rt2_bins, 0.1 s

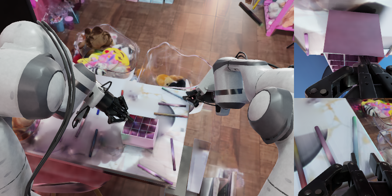R 687 -62 27, 27 74 -62, 94 -34 -1, 28. L 452 135 102, 0 -71 -70, 100 0 0, 2. Camera -89 -66 969, 60 15 -79, 24 -97 0

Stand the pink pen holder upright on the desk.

0 128 128 128 128 128 128 172 128 128 126 130 128 128 255
